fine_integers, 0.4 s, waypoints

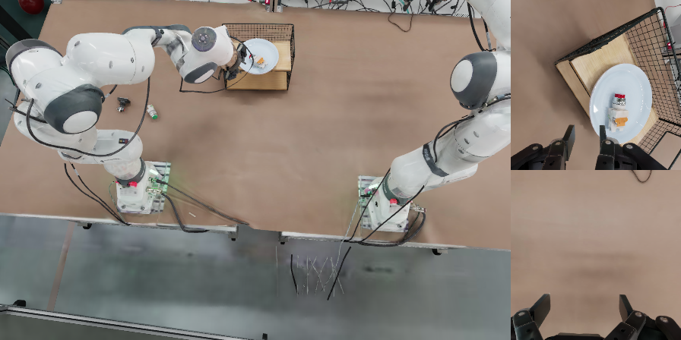R 574 -510 410, -5 -4 -100, 6 -100 4, 83. L 410 113 258, 43 -21 -88, 78 -41 48, 30. Camera -315 13 1209, 30 2 -95, 6 -100 0
57377,-51023,41008,30964,904,-860,8340,41044,11345,25796,23042,14038,3678,2978

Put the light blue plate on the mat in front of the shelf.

57377,-51023,41009,30964,904,-860,8340,44819,9816,18464,22866,14037,3682,3027
